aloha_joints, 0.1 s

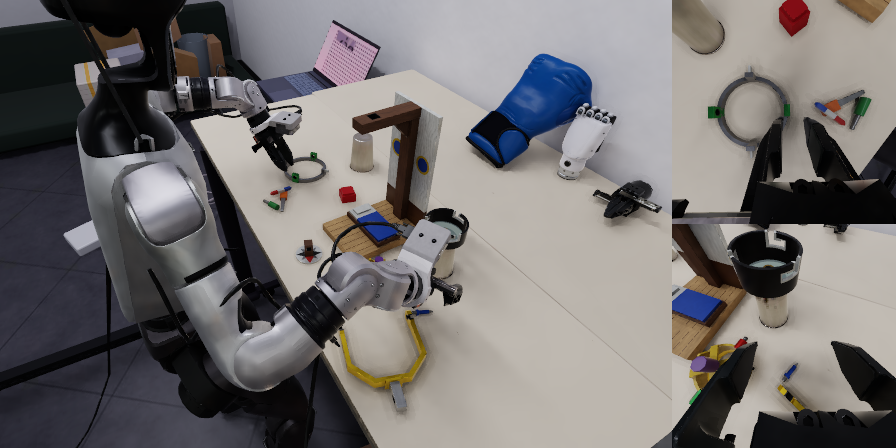R joints -17 -39 -8 -15 21 56 28, 342 -215 72, 76 30 -58, 39 -92 4, 82. L joints -28 70 -23 4 -27 38 -55, 288 244 49, 31 -40 -86, -79 -61 0, 23. Camera -11 -546 585, 36 67 -65, 88 -48 -1
[-0.496, 1.228, -0.397, 0.064, -0.471, 0.658, -0.958, 0.28, -0.305, -0.673, -0.148, -0.259, 0.373, 0.975, 0.486, 1.00]

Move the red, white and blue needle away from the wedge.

[-0.499, 1.234, -0.390, 0.076, -0.479, 0.656, -0.967, 0.29, -0.305, -0.673, -0.148, -0.259, 0.373, 0.975, 0.486, 1.00]
